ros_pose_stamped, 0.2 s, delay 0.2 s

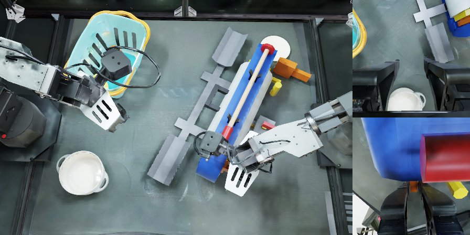R -130 -142 85, 0 0 -100, 90 -45 0, 12. L -21 156 206, 13 -37 -92, -73 -66 17, 35. Camera -280 9 855, 36 2 -93, 2 -100 -1
right_pose: {position: {x: -0.1304, y: -0.1419, z: 0.0847}, orientation: {x: 0.850, y: 0.526, z: 0.001, w: 0.002}}
right_gripper: {position: 0.0119}
left_pose: {position: {x: -0.0211, y: 0.1564, z: 0.2062}, orientation: {x: 0.902, y: -0.383, z: 0.132, w: 0.149}}
left_gripper: {position: 0.0347}

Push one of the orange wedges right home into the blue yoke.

right_pose: {position: {x: -0.1224, y: -0.1263, z: 0.0806}, orientation: {x: 0.849, y: 0.528, z: 0.001, w: 0.002}}
right_gripper: {position: 0.0000}
left_pose: {position: {x: -0.0210, y: 0.1565, z: 0.2064}, orientation: {x: 0.902, y: -0.383, z: 0.133, w: 0.149}}
left_gripper: {position: 0.0349}
